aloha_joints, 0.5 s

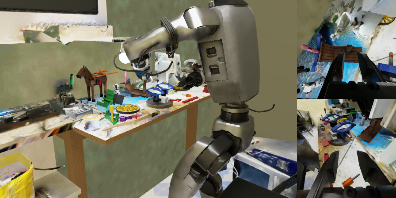R joints -37 -64 88 15 57 -52 27, 208 -101 53, 32 90 -31, 94 -34 -1, 37. L joints -68 47 -58 -1 -53 45 -12, 332 3 89, 35 -61 -71, -90 -42 -8, 27. Camera -363 749 302, 64 -71 -29, -74 -67 0
[-1.178, 0.818, -1.019, -0.017, -0.919, 0.777, -0.203, 0.33, -0.648, -1.119, 1.543, 0.266, 0.990, -0.903, 0.477, 0.45]

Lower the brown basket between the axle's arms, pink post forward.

[-1.199, 0.801, -1.018, -0.011, -0.910, 0.783, -0.192, 0.34, -0.648, -1.119, 1.543, 0.266, 0.990, -0.903, 0.477, 0.45]
